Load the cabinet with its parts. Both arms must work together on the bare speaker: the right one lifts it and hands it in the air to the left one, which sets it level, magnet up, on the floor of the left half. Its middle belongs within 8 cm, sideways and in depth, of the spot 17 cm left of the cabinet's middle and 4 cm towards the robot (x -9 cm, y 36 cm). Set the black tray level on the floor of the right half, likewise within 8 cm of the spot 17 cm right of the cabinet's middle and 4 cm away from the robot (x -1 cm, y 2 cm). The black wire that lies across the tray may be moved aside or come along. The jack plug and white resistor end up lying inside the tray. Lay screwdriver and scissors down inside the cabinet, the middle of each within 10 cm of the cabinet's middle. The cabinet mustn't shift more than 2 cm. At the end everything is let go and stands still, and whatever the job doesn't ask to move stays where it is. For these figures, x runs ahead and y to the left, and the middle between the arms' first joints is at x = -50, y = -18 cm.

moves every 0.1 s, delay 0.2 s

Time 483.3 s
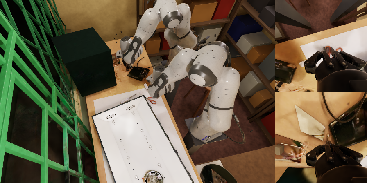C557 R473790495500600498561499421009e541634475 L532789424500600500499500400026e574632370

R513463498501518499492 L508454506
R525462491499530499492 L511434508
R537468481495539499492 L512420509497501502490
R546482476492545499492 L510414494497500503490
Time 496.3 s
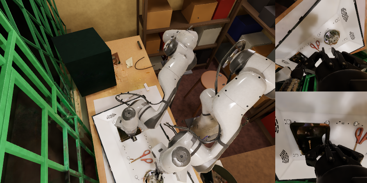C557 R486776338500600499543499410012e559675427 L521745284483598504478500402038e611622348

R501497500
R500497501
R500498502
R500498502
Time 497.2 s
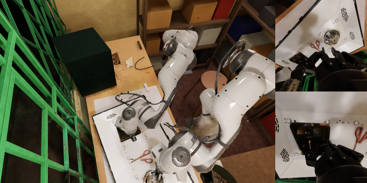C557 R485776337499600500543500410012e559675427 L521745284483598504478500402038e611622348

R502498501
R502498501501500499514
R502499501501500499514
R502499501501500499514
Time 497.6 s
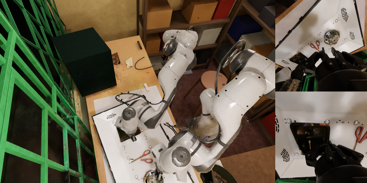C557 R485776337499600500543500410012e559675427 L521745284483598504478500402038e611622348

R502500502
R502500502
R502500502
hold
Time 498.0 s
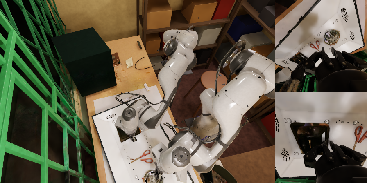C557 R486775337499600500543500410026e559675427 L521745284483598504478500402038e611622348

hold
hold
hold
hold
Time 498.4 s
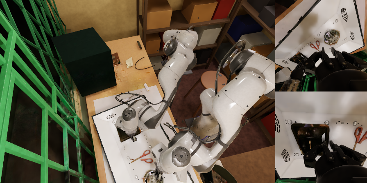C557 R486775338500600500543500410026e559675427 L521745284483598504478500402038e611622348

R499494500
R499487500
R502472510499504500500
R504458519499507500500
R512455545500516500505
R521458567500524500505
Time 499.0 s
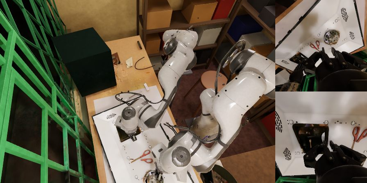C557 R485770338500600500540500409026e560671429 L521745284483598504478500402038e611622348

R531469586500530499507
R536479595499533499500e542419557
R538487600498534499506e535421567
R539490601497535499500
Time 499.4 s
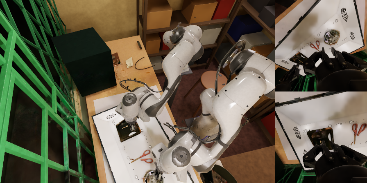C557 R489756359498600502510503401034e569653439 L521745284483598504478500402038e611622348

R540491601497535499506
R541492598496535499500
R541494593495534498500
R537500565493524497500e471453596
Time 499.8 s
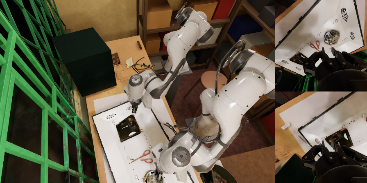C557 R494752385496600506478505403040e575638454 L521745284483598504478500402038e611622348

R536506550493519494500e437464605
R532508536492516494500
R523501520489512495500
R526496528487517495500e433498610
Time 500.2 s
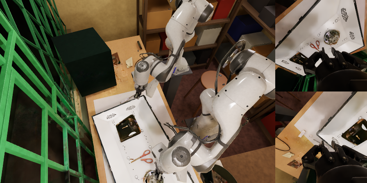C557 R500753408494599511454507411040e567626481 L521745284483598504478500402038e611622348

R522495520487515495500e452503587
R526496539489521496500
R530500554490527496506
R533505570492533497506
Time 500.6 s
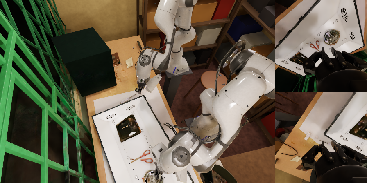C557 R504752419496600506439502421041e556625505 L521745284483598504479500402038e611622348

R535520573493535497500
R536533569493536497500
R532549550493530497500
R527560531493524497500e507492475
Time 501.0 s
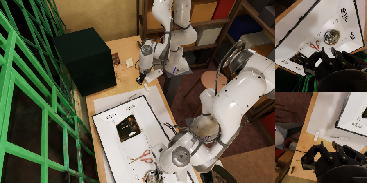C557 R508756440497600506418501443046e556627521 L521745284483598504479500402038e611622348

R520560514495515498500e496487442
R511558508499509499500
R503547505501506500500
R498536502502504500500
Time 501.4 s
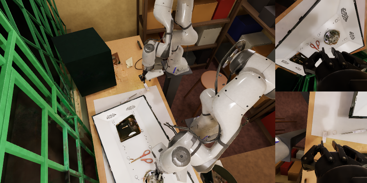C557 R516773447500600499408500460046e558626518 L521745284483598504479500402038e611622348

R495523501
R493513501
R492507500
R492503499
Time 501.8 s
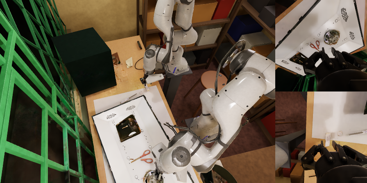C557 R517779448500600503408501462046e557624506 L521745284483598504479500402038e611622348

R493502498
R494502498
R495502499
R497502500
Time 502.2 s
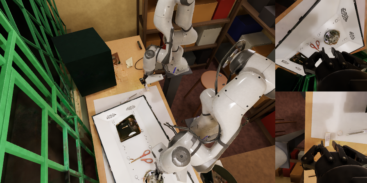C557 R516780448500600501407501462046e557624503 L521745284483598504479500402038e611622348

hold
hold
hold
hold
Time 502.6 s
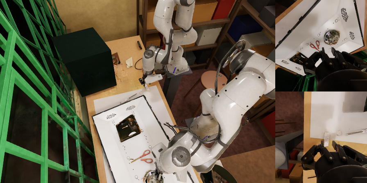C557 R515780448500600501407500462046e556624502 L521745284483598504479500402038e611622348

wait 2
R501503500
R501507500499499500500
R501512500
R502516502
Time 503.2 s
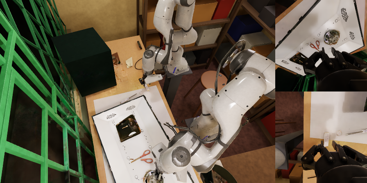C557 R515781447500600500407500462046e557624500 L521745284483598504479500402038e611622348

R502517504
R501517505502498502500
R499515507503498503500e525506444
R498514508503498503500e518507454
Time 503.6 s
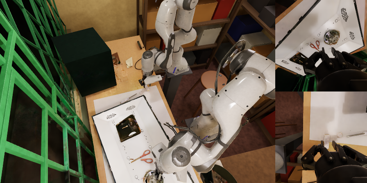C557 R516784446502600497407501463046e559625490 L521745284483598504479500402038e611622348

R497512508503498502500
R496510506503499501500
R497507503
R498506501
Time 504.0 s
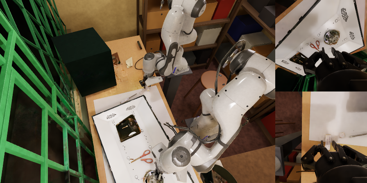C557 R516788448499600500408499461046e564626478 L521745284483598504479500402038e611622348

R499504501
R499503501
hold
hold
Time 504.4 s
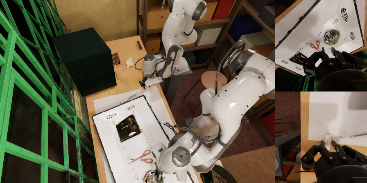C557 R515789448499600500408499461046e565627474 L521745284483598504479500402038e611622348

R500501500499500499460
R501501500499500499460
R500500500500500499460
R500500500500500500469
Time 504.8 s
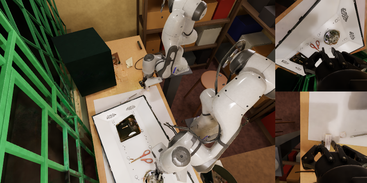C557 R515789448500600500408500461031e565627474 L521745284483598504479500402038e611622348

R501500500500500500478
R501500500500500500478
R501500500500500500478
hold
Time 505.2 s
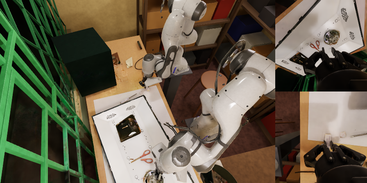C557 R515789448500600500408500461023e564627474 L521745284483598504479500402038e611622348

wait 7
R501494501
R501488501
R502471499499500499490
R509456496498500498490
R512436490497496496490e478495662
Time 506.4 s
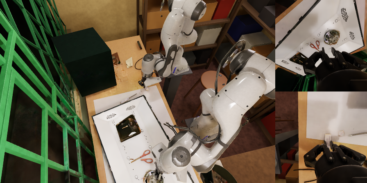C557 R512787449496600503409498459023e563626479 L521745284483598504479500402038e611622348

R507415487496493496490e489505678
R493399475496484499490e493511666
R478387463495477502490e496516642
R467400444493472502490e492512583
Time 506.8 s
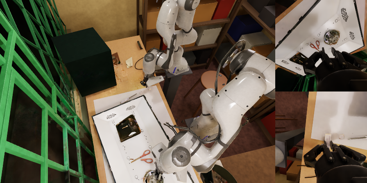C557 R518778445503600505414505449023e559625500 L521745284483598504479500402038e611622348

R472427434495469500490
R478464429500465499490
R481490423505464498490
R477504419507464499490
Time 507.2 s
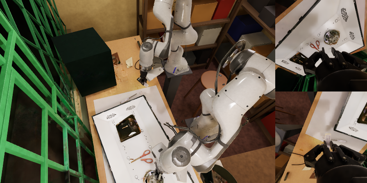C557 R507751426498600494433494426023e556626518 L521745284483598504479500402038e611622348

R471507426508468502490
R468504439507475506490
R463502434506473509490
R463504427505469509490e553534377
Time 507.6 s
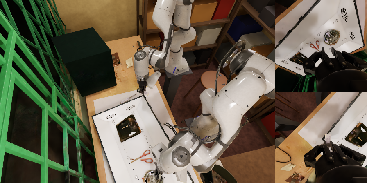C557 R504752404506600494461497408023e560626489 L521745284483598504479500402038e611622348

R465510421505466506490e530546388
R467517418506465503490
R469521417505464500490
R471521414504464499490
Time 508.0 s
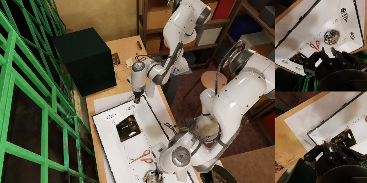C557 R495752385498600497488496401023e569633463 L521745284483598504479500402038e611622348

R474523412503464498490
R476525411503465498490
R482535424502471497490
R487545437502476497490e466566458
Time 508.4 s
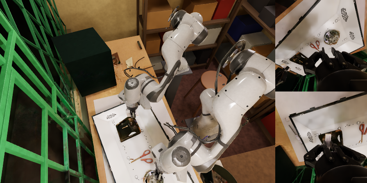C557 R486757362497600499523499403023e565647444 L521745284483598504479500402038e611622348

R495549457502484497490e474554469
R501549473501490497490
R504536483501494497490
R507525486500495498490
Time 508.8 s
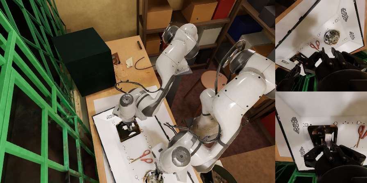C557 R481771350498600500539501408023e557662434 L521745284483598504479500402038e611622348

R508513486499496498490
R509507487498496498490
R509504488498497498490
R508504489498497498490
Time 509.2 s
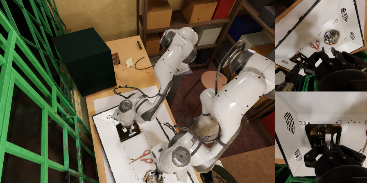C557 R480775349498600502540502408023e556666432 L521745284483598504479500402038e611622348

R508505489498497498490
R509505490498497498490
R507505491499498498490
R505504494
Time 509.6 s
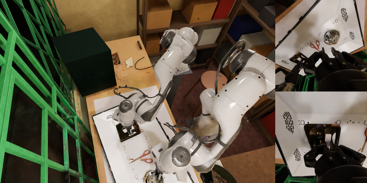C557 R481775348499600500541501409023e556666432 L521745284483598504479500402038e611622348

R503502497
R502501499
R502499501
R501498502
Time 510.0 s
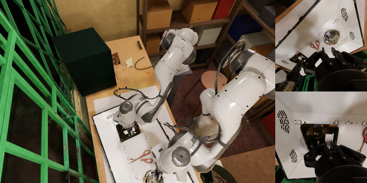C557 R482776346500600499542500409023e556668431 L521745284483598504479500402038e611622348

R501498503
R501498503
R501498503
R500498502
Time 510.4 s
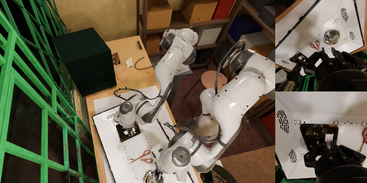C557 R482776346500600500542500409023e556668431 L521745284483598504479500402038e611622348

R500498502
R500498501
hold
hold
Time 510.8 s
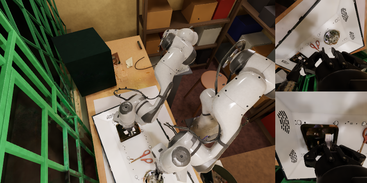C557 R482776346500600500542500409023e555668431 L521745284483598504479500402038e611622348

hold
R501500501500500500514
R501500501500500500514
R501500501500500500514
R501500501500500500506
hold
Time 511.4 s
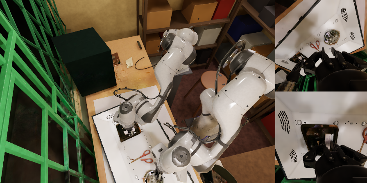C557 R482776346500600500542500409037e556668431 L521745284483598504479500402038e611622348

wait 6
R500493501
R500487501
R500470510499498501500
R500456519498497502500
R500450544497492504500
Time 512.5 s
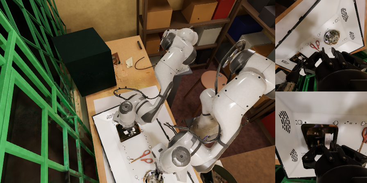C557 R482773346500600500542500409037e557665432 L521745284483598504479500402038e611622348

R500450565495487505500
R501460583493484507505
R504469594492482508505
R508478599492480509505e506426590
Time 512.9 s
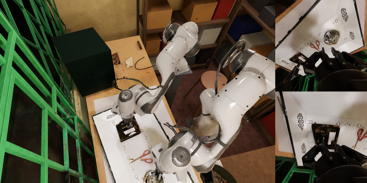C557 R478759359495600495550498413038e560652442 L521745284483598504479500402038e611622348

R511482598491479509500e500434598
R512484595490478509500
R510483592489478509500
R506487590488478510500
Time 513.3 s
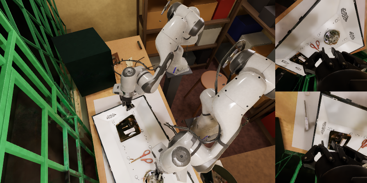C557 R477755388489599488564498423042e561634462 L521745284483598504479500402038e611622348

R504491588487478511500
R503502568487480510500
R501507548490483509500
R497510529491486508500
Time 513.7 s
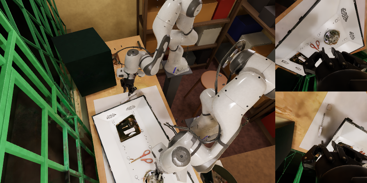C557 R478757417486596477578497438042e560625483 L521745284483598504479500402038e611622348

R491513519494489510500
R486508511496492510500
R481516503499494510500
R478518496501495510500
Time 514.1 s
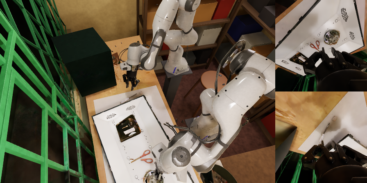C557 R482763426488593466585492447042e560625488 L521745284483598504479500402038e611622348

R475534487501495510500
R474539478502496508500
R472543473503496507500e486534423
R470536477504497506500e485531437
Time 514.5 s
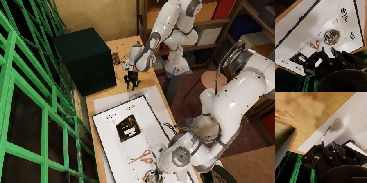C557 R483770426485591462587494450042e560627478 L521745284483598504479500402038e611622348

R472528480503498505500
R474516486502499504500
R477507489501499504500
R479501492500499503500
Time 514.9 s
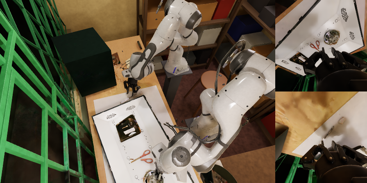C557 R481780421483592465588497452042e558633464 L521745284483598504479500402038e611622348

R481498492499499503500
R482497493
R483498493
R485499495
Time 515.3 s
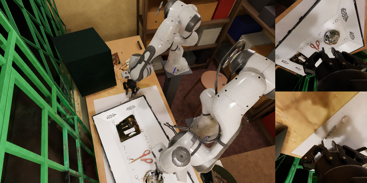C557 R479780421483592465588498452042e557635462 L521745284483598504479500402038e611622348

R490501497
R496502498
R499502499
hold
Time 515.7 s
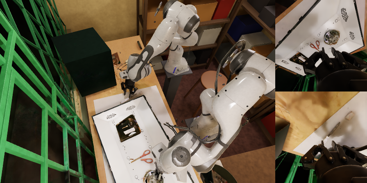C557 R475780420481591464588500453042e556635461 L521745284483598504479500402038e611622348

hold
hold
R501498500
R501498500
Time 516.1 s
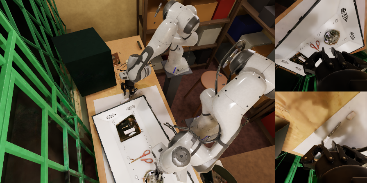C557 R475780419481591464588500453044e556636460 L521745284483598504479500402038e611622348

R501498500
R501498500
R501498500
R501498500
R499502499500501500507
R498505497500501500507
R496510495
R495514494
R495518494
R494519495
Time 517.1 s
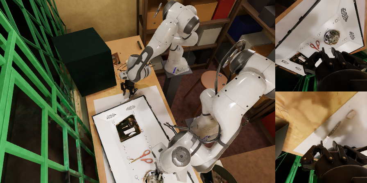C557 R475781418481591463587499452050e556637459 L521745284483598504479500402038e611622348

R494518496
R494516497
R495514497
R495513497
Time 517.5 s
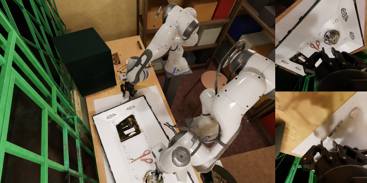C557 R474785417481591464587499452050e555639455 L521745284483598504479500402038e611622348

R495511498
R496511498
R496509499
R497508500
